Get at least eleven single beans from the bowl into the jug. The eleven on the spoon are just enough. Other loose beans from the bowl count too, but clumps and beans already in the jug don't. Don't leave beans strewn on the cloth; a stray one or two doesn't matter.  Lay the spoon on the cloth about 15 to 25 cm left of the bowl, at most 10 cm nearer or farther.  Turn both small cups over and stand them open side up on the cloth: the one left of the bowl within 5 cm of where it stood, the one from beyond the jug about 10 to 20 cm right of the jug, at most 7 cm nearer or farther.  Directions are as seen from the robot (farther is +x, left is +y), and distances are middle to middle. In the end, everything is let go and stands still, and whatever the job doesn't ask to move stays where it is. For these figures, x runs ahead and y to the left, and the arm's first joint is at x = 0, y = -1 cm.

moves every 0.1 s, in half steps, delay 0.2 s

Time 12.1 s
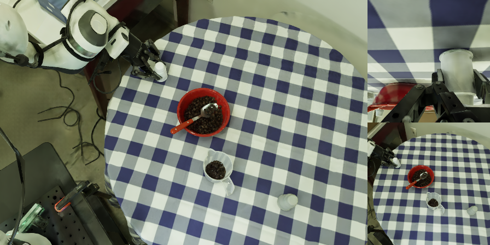C569 R479722376567571477532500595041e386605310

hold
hold
hold
hold
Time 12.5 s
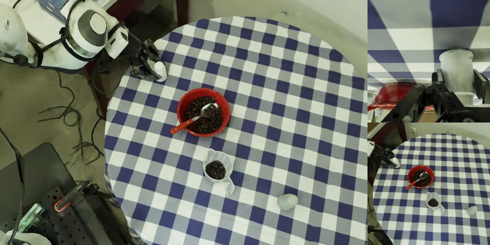C569 R478722376567571478532500595041e386604310

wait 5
R498488496503502507490
R498476496504500516490
R496468500511500530490
R496460506514500542490
R497460512517500551490
R496460517519500555490
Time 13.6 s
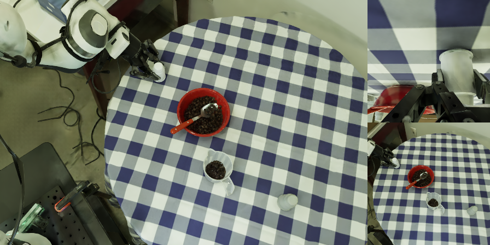C569 R477722375560577479532501595041e389600308

R494466518520498557490
R493470518520498557490
R491476519520498557490
R491480519522498556490
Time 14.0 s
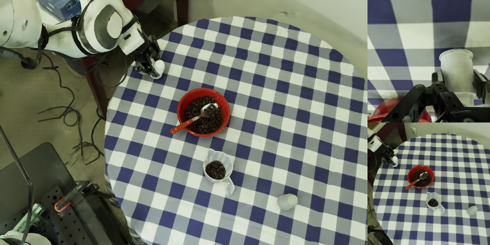C569 R475719377536592486531502595041e403590305

R493482520521498554490
R495482519520498552490
R498484520518498553490
R500486520516498554490
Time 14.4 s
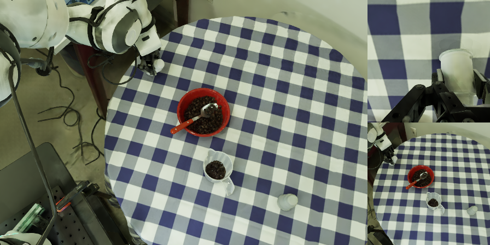C569 R472719379508600496530501595041e417585300

R500488522516498554490
R503490523516500554490
R506496524516500554490
R507504525515498555490
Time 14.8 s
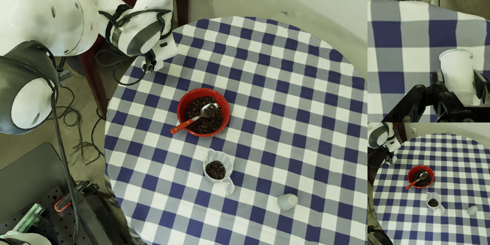C569 R469718380481598505529501596041e430586295

R509512527515498555490
R511518530516500554490
R513522529516500554490
R514524529516500554490
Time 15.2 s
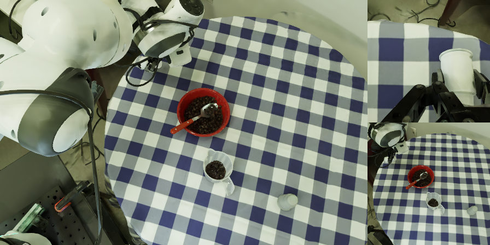C569 R467717382455588512528501596041e441591292

R517532525514500548490
R523540523513500540490
R525540518508500529490
R523536514504502520490
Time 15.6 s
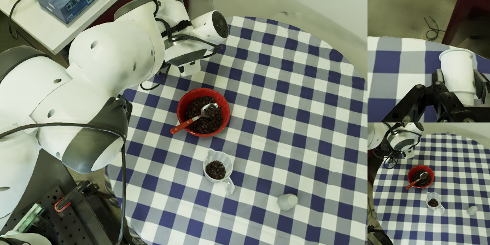C569 R465720384434573518527500596041e450603290

R523524512503502512490
R522512510501502506490
R522504506
R522500501
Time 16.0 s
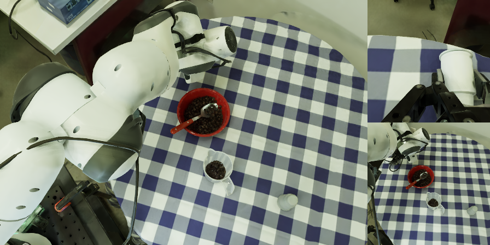C569 R465725385429567521527499596041e454613290

R523500497496500502533
R522502495496500502533
R522504495496500502533
R520506496496502500527
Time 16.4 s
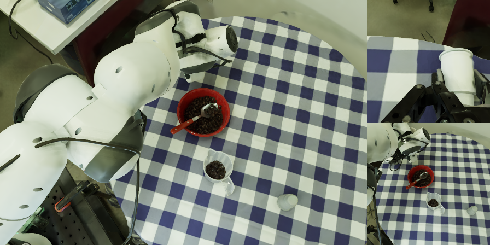C569 R466724386428566521527499596047e454615290

R514504498495502498518
R508502499497500497509
hold
hold
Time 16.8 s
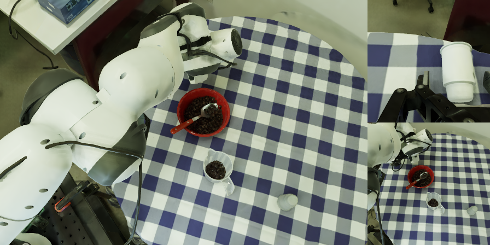C569 R468725386428566521528500596074e455617290

hold
R496500500
R496500500
hold
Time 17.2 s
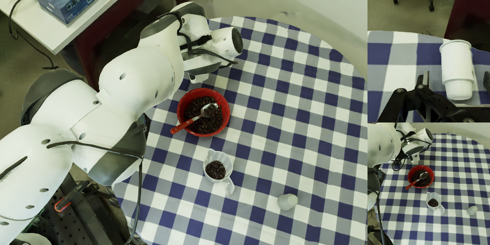C569 R468725386428566520527500596074e455617290

hold
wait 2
R501498497496500484500
R501496497490502472500
R499494498486502458500
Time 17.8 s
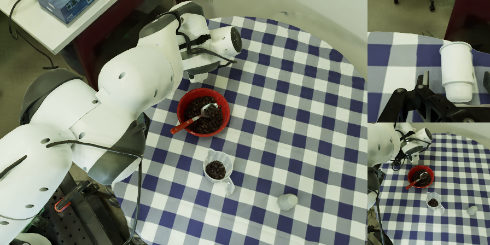C569 R468725386428567520527500596074e453616291

R494486496483500451500
R491482489484500448500
R490480482484500446500
R494484476484502446500
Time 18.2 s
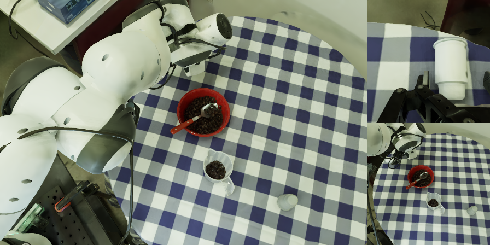C569 R469726389444581516527500596074e448608294

R496486471484502446500
R496488471484502446500
R496490471484502448500
R497492473484502448500
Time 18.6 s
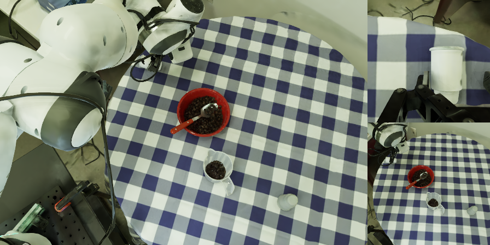C569 R469725389468594509527500596074e437598298

R498492475484502448500
R499494477484502448500
R500494478485502450500
R498496481487500449500
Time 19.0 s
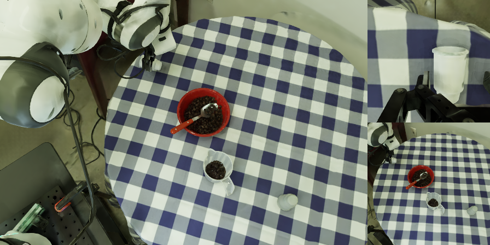C569 R469724388495600500528501596074e424593302

R500496480487500449500
R503500481487500449500
R504506485487500449500
R506514489487500449500
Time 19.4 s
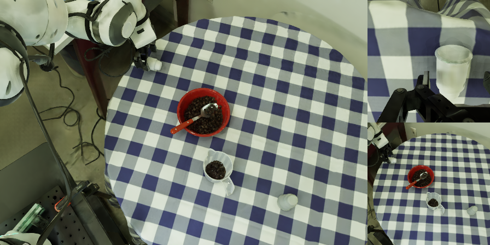C569 R468722387521597492529502596074e409593306

R509520490487500449500
R509522490485500450500
R511522491483500451500
R513520495486500456500
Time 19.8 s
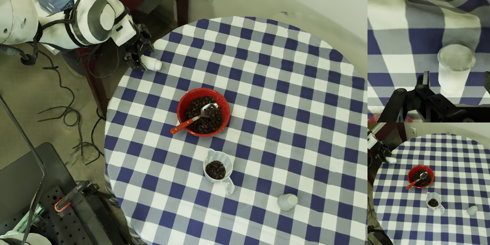C569 R467722386545588487529500596074e395598308

R514518498486500462500
R516516497489500474500
R518514497494500485500
R518512497495500493500
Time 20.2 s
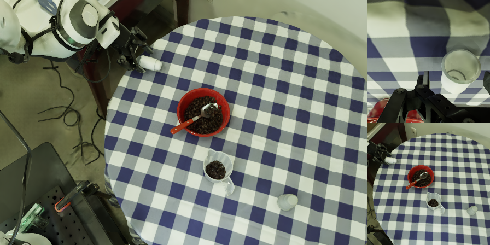C569 R467724386562577482529499596074e386605310

R517510493
R512508493
R509510492
R508512492
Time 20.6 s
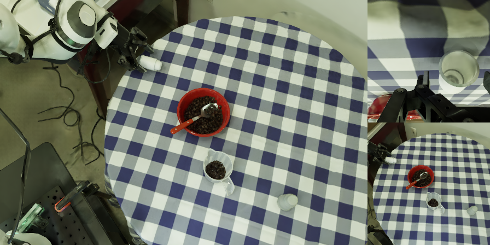C569 R468724386564575482529498596074e384608310

R507510495
R504508498
R503504501
hold
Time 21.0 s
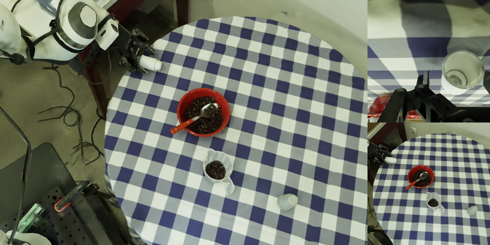C569 R469725385564574480530499596074e384609310

R496500502
R494500501
R495500498
R495500498
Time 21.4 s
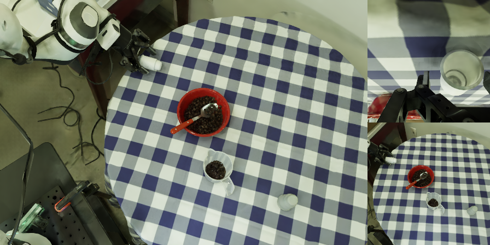C569 R470725386564574481529500596074e385609311

hold
hold
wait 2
R499498498500500500460
R499498498500500500460
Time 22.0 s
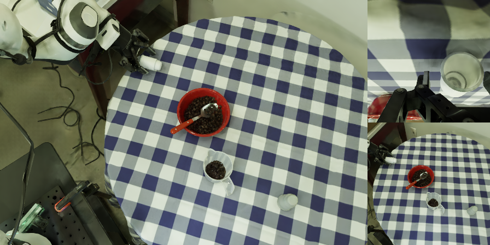C569 R469725386564574480529500596074e385609311

R499498498500500500460
R499498498500500500460
R499498498500500500460
R499498498500500500460
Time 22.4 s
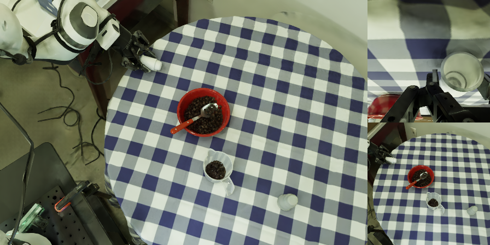C569 R469725386564574480529500596043e385609311

R499486498503502507460
R499474498506502515460
R499464494512504528460
R501460491516506539490
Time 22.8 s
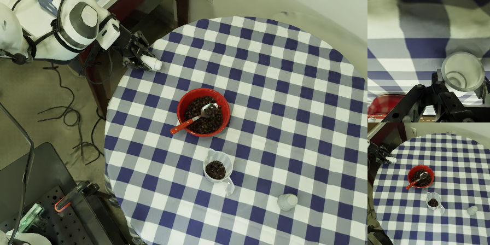C569 R469724386563575481529500596041e387607310

R501466487520506548490
R499474483525506553490
R498482479525506554490
R497488477525506554490
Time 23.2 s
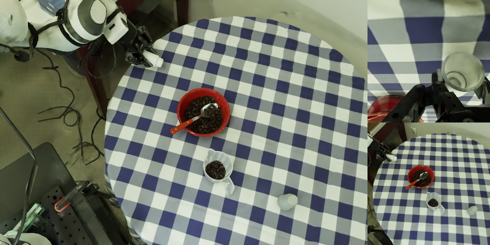C569 R471719386548586484532499595041e395598308

R495490478525508554490
R495492478526508552490
R496494480526508552490
R498498479526508550490
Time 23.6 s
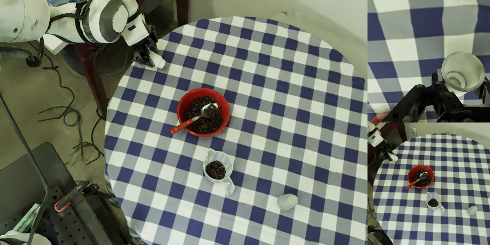C569 R472716384522597493535498594041e409588303

R498502479526508550490
R500504478525508548490
R499508477523510549490
R497510473521510550490
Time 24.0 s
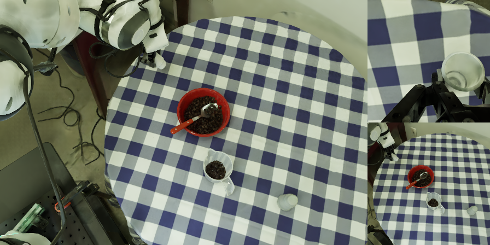C569 R473714383497600506538496592041e423583297

R497512473519510550490
R498514475517510551490
R500516480517510551490
R503520486518510553490
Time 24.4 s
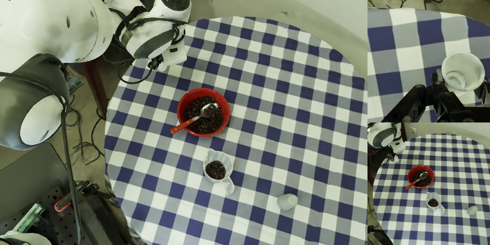C569 R474713380473595517541495591041e435582290

R505532491520510552490
R506544493520512552490
R504556498514512542490
R502560504510510533490
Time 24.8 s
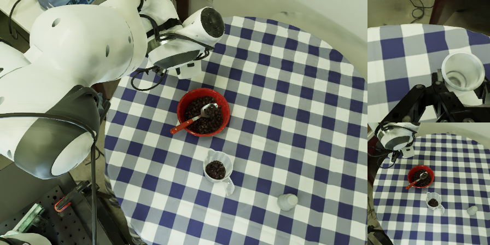C569 R475710377451583527544497590041e445585284

R497562508506508524490
R492558512504508520490
R493556509501508517490
R494554507500508515490
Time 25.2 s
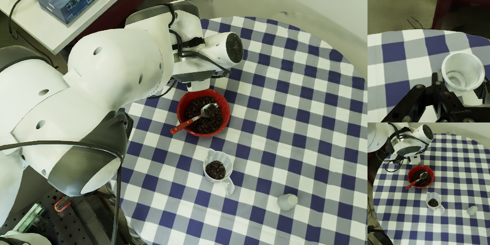C569 R476713376442574533546497589041e452590282

R497550503498506512490
R499546503498506510490
R498542501497506508490
R498540501496508506490
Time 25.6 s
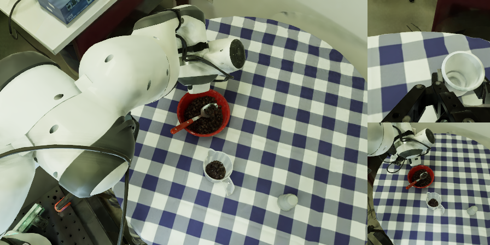C569 R475715377439572534546497589041e454594282

R496540500496508506490
R495540498496508506490
R497538497496506506490
R501530497497504503490
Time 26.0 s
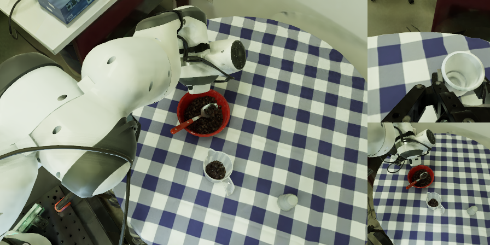C569 R475716377438571535547498588041e454595283

R504516500
R505504502
R503494503
R500496500
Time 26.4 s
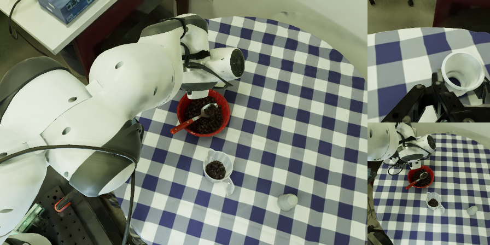C569 R475721377437569535549500587041e455598283

R497496499
R495498498
R497498497
R497496497
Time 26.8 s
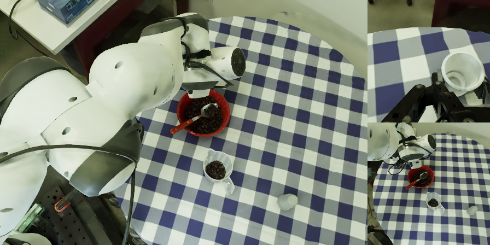C569 R475721377438570535549499587041e455599283

R498496496
R498496496
R500496496
R498496496
R498496496
R498494496
R498496496
R498496496
R497498497
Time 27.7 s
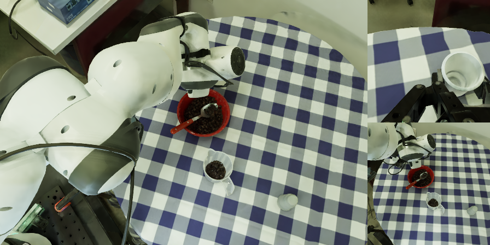C569 R475720377438570535549500587041e455598284

R497500497
R497502497
hold
hold
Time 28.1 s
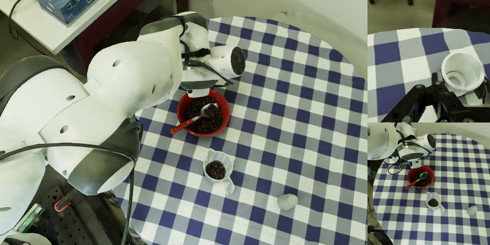C569 R475720377438570535549500587041e455598284

hold
hold
hold
R503500501499500498539
R502500499499500498539
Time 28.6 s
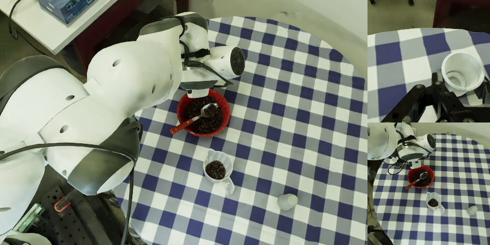C569 R475720377438570535549500587041e455598284

R502500499499500498539
R500500500499500498533
R500502500499500498524
R500502500499500498515
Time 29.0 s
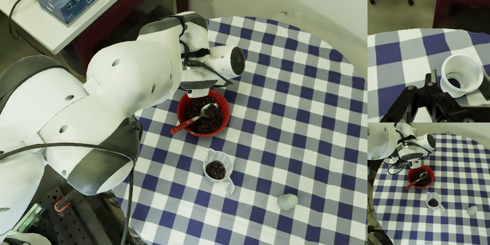C569 R475720377438570535549500587065e455598283

R502504499499500498506
R503504501
hold
hold
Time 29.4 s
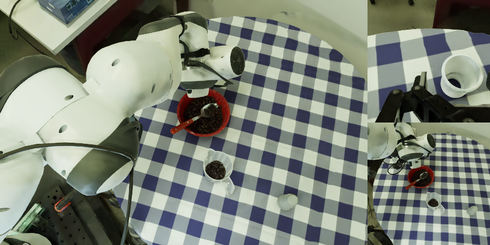C569 R475720377438570535549500587080e455597283

hold
hold
hold
hold
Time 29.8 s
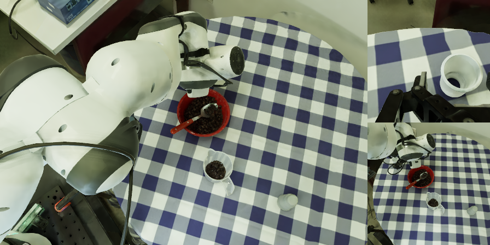C569 R475720377438571534549500587080e454596283

hold
R505478496501496497500
R512456493501492493500
R519428488501484487500
R521404482502480484500
R519396468502472480500
R515396454501468476500
R511418434501462471500
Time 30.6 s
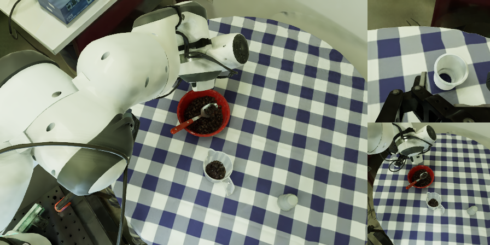C569 R480710377443576531542495590080e452591282

R506438421503458471500
R499460411504454468500
R499476407504454468500
R499486407505456465500
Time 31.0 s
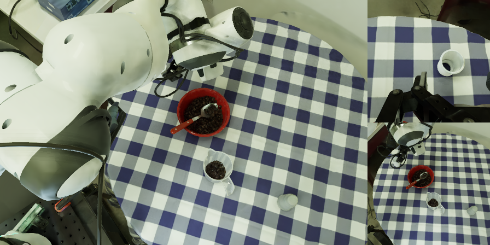C569 R483699369451584522525490596080e447580279

R498488409505456465500
R498488409505454465500
R498486409505454465500
R498488409505454465500
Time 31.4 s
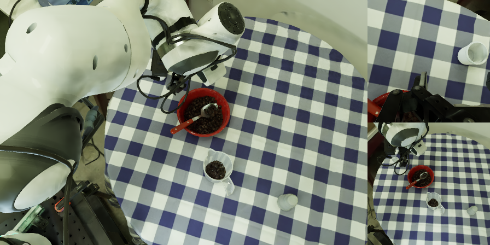C569 R485697357463592514503487599080e441571274

R499490411505454465500
R499492411505454465465
R498496414505454465465
R498498414504454464467
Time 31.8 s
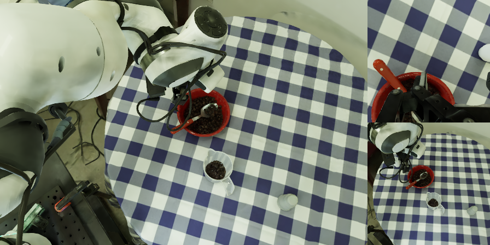C569 R487697345478597509481486597078e435563269

R499500416504454464477
R498502418504454464486
R499504420503452466495
R498506425502456469500
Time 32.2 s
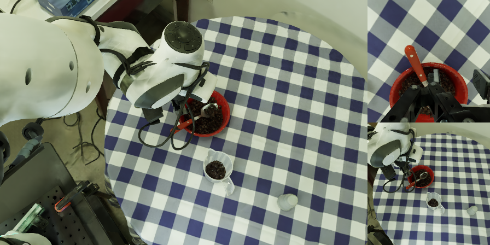C569 R489697334495600508460490591045e430557264

R499506431503458471500
R499504446501466476500
R497502458501470482500
R496500476500478489500
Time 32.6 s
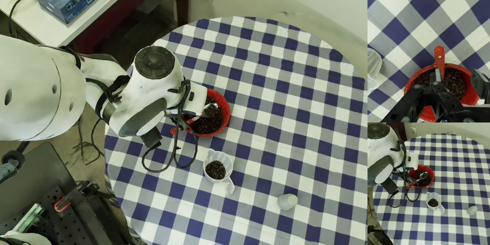C569 R490699324509599510444497583045e427554261

R497496488499484494500
R500496496498488496500
R502496499499490498500
R502496499499492498500
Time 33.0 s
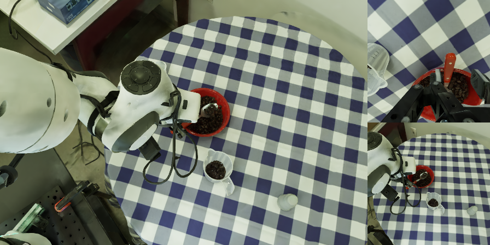C569 R489699321513599511439499579045e426553260

R502496499499492498500
R502498499499494498500
hold
hold
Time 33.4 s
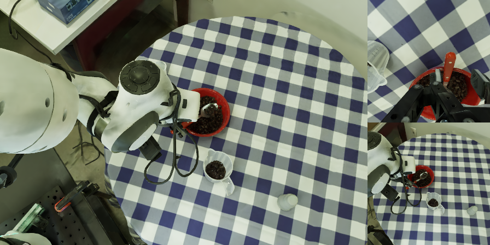C569 R489699321513599511437500578045e426553259

hold
hold
hold
R503522501
